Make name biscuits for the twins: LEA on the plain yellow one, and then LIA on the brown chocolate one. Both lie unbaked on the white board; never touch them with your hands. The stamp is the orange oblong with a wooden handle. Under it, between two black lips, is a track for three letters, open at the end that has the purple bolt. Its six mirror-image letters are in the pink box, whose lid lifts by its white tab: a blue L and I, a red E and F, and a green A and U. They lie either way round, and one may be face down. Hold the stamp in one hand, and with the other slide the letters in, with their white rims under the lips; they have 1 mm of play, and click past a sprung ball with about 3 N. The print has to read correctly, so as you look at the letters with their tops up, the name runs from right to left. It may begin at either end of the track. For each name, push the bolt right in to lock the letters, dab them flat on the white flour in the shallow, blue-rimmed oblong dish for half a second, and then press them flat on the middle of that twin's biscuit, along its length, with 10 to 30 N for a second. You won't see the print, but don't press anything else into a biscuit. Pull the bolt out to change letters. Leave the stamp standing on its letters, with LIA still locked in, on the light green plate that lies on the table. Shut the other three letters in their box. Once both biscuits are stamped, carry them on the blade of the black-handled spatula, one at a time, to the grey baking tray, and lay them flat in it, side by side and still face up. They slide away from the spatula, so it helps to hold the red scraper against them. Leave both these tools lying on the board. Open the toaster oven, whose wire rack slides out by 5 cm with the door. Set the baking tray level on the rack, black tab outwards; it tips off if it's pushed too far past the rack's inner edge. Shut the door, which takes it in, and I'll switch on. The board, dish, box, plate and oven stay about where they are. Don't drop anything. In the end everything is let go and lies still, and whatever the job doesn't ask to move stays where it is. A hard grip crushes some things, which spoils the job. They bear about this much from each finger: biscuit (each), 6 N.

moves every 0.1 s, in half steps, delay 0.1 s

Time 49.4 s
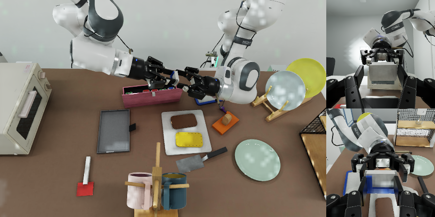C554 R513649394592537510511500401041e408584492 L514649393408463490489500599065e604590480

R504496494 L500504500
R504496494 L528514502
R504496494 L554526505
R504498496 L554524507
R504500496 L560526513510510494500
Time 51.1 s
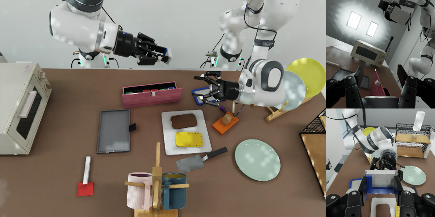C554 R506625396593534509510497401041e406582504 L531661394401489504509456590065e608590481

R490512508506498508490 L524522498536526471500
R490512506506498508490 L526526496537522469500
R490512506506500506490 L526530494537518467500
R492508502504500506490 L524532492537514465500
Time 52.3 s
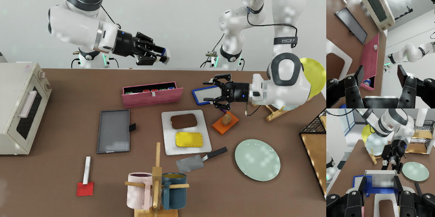C554 R504626397592538510511500401041e406582504 L543670395409531527486414549065e609590481

L514530490520506474500
L514532490518504474500
L516534490518502474500
L514532490516502476500
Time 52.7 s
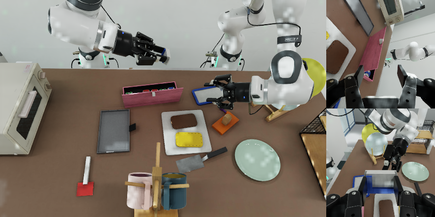C554 R504626397592538510511500401041e406582504 L545672395413539530474412540065e608590481

L510526490510504484500
L506522492506506490500
L504520492502506494500
L502520492502506496500
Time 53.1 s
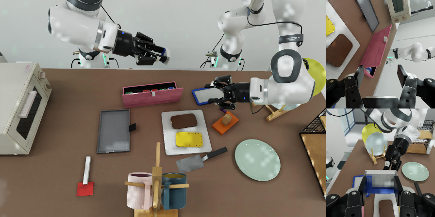C554 R504626397592538510511500401041e406582504 L546673395416544531467412535065e608590481

L502518492502506496500
L502518492502506496500
L500516492502506498500
L498512492
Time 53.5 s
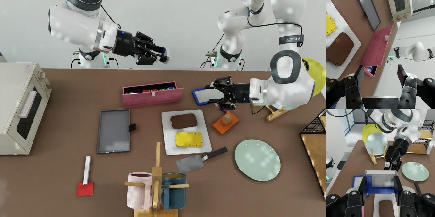C554 R504626397592538510511500401041e406582504 L547674395417545533466412535065e608591480

L500506496
hold
L502496502
L502492506
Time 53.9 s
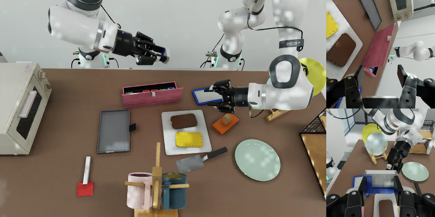C554 R504626397592538510511500401041e406582504 L546676393417545534467412535065e609592477

L502492508
L502492508
L502494508
L502496506
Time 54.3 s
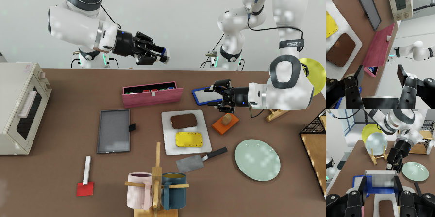C554 R504626397592538510511500401041e406582504 L546676393417544535467412535065e609592477

L502496506
L502496504
L502496504
L502496504
L502498504
L502498504
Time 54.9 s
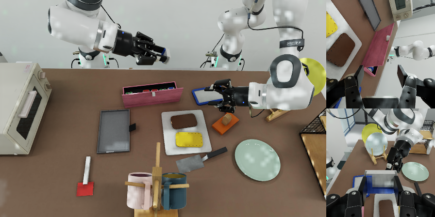C554 R504626397592538510511500401041e406582504 L546675393417544535467412535065e609592477

L500500504
L500502504
L500504504
L500504504
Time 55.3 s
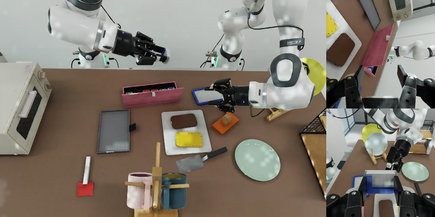C554 R504626397592538510511500401041e406582504 L546675393417545535467412535065e608592477

L510510502506496486500
L518516500512492472500
L524520496517488462500
L524522490519484456500
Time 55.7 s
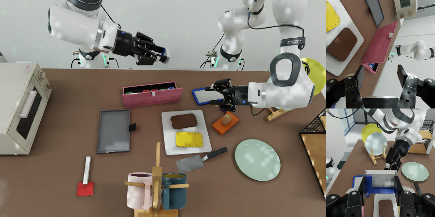C554 R504626397592538510511500401041e406582504 L549677395420549536460413530065e608591478

L522524488519484454500
L520526486519484452500
L518526482519484452500
L518526480519484452500
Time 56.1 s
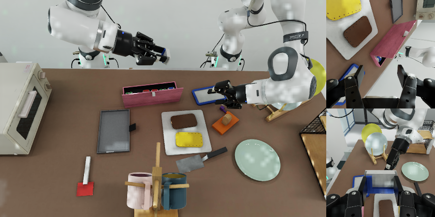C554 R504626397592538510511500401041e406582504 L554681396433564537436424514065e607590481

L520526478515480454500
L520528476511476456500
L522528476505472456500
L522526480503470456500
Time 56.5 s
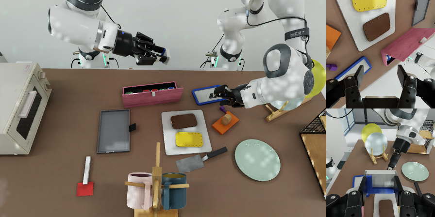C554 R504626397592538510511500401041e406582504 L558684395444574537421439502065e605590481

L522526486501470456500
L524528492501468456500
L524530494499468456500
L524530494499468456500
